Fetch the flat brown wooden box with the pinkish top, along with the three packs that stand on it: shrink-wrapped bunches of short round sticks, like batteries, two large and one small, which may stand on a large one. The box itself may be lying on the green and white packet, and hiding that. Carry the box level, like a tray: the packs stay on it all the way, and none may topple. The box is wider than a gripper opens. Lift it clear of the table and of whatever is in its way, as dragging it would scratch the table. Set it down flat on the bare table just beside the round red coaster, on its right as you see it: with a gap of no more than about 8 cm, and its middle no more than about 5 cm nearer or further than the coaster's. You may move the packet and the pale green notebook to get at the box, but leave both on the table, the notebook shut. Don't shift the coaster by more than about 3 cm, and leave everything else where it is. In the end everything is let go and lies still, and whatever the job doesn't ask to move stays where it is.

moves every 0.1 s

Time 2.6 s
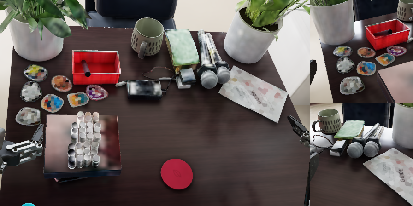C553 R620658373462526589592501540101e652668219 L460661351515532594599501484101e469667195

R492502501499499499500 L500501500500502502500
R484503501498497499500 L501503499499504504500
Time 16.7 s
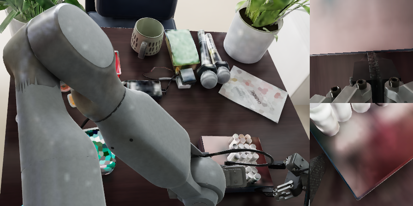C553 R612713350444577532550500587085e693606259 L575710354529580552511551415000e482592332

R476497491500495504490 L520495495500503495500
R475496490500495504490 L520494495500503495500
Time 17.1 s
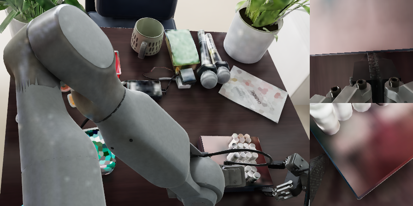C553 R612714351444576533550500586085e693606260 L575710355529580552511551415000e482592332

R476495489499495504490 L521492493500503495500
R476495489499495504490 L521492493500503495500
R476495489499495504490 L521492493500503495500
R476495489499495504490 L521492493500503495500
R476495489499495504490 L521492493500503495500
R482496492499496503508 L516493494500502496500
R488497495499498502500 L511494494500502497500
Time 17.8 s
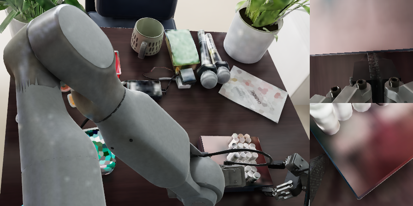C553 R612714351444576533550500586085e693606260 L575710355529580552511551415000e482592332

R496499498500499501514 L505497494500502498500
R504501501500500500500 L498500495500501499500
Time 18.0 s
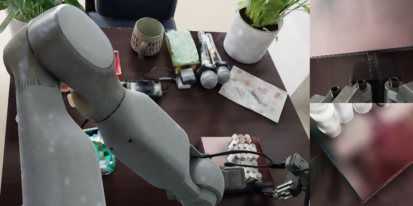C553 R612714350444576532550500587092e693606260 L575710353531580551511551414000e481592332

R503500501500500500512 L495500498
R503501502 L493500499
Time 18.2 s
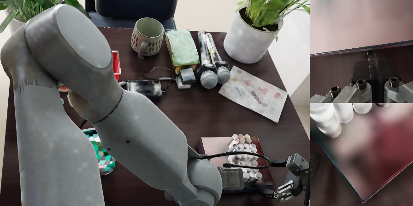C553 R613714351444576532550500587099e693606260 L574710353531580551511551414000e481592332

R503496499 L493494499
R506491497 L492489500
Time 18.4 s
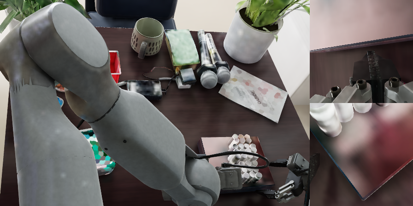C553 R614713350444576532550500587099e693606258 L573709353531580551511551414000e479590331

R513478495 L485475499
R517468493 L479464498
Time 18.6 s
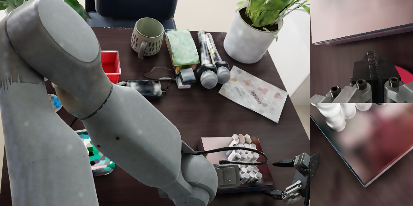C553 R617708348444577532550501587099e693605253 L569704352531580551511550414000e475586328

R518462498 L477458499
R516460501e495493476 L477459498e480450474
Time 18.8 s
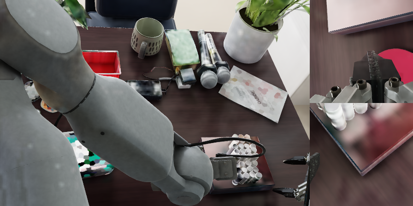C553 R620700348444576532550501587099e692605247 L565696352531580551511550414000e470578324

R512467502e496492484 L482467498e490453476
R510478500 L484475500
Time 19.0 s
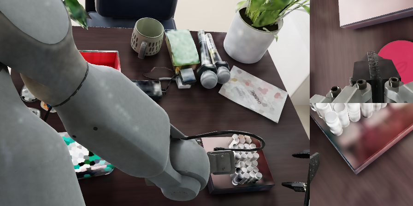C553 R623694349444576533550500587099e691604244 L562689351531580551511550414000e468569319

R504489499 L491488500
R501496500 L497495500e500492496
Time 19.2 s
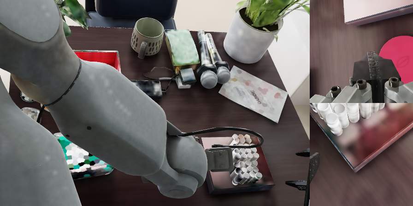C553 R623693349444576533550500586099e691603243 L560687351531580551511551415000e467567317

Le503495499
hold
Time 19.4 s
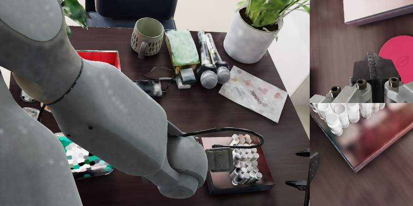C553 R623692349444576533550500586099e691603243 L560687351531580551511551415000e467566317

hold
hold
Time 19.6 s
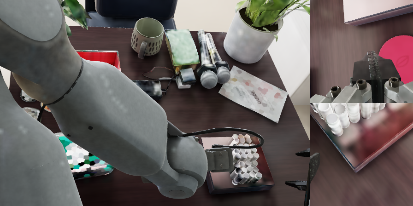C553 R623692349444576533550500586099e691603242 L560687351531580551511551415000e467566317

hold
hold
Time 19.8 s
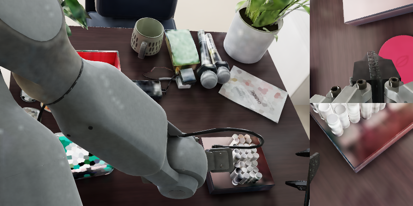C553 R623692349444576533550500586099e691603242 L560687351531580551511551414000e467566317

hold
hold
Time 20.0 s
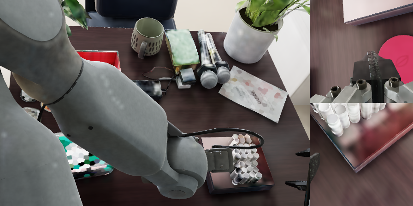C553 R623692349444576533550500586099e691603242 L560687351531580551511551414000e467566317

hold
hold
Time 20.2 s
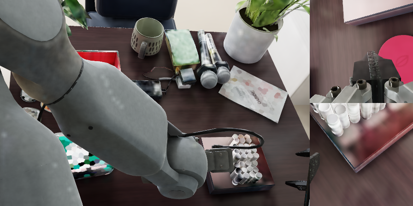C553 R623692349444576533550500586099e691603242 L560687351531580551511551414000e467566317

hold
hold
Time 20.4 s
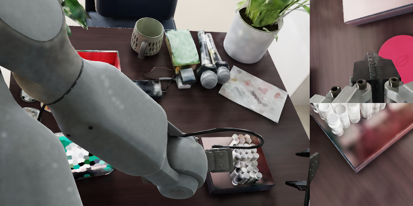C553 R623692349444576533550500586099e691603242 L560687351531580551511551414000e467566317

hold
hold
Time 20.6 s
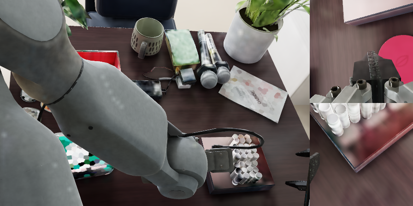C553 R623692349444576533550500586099e691603242 L560687351531580551511551414000e467566317

done
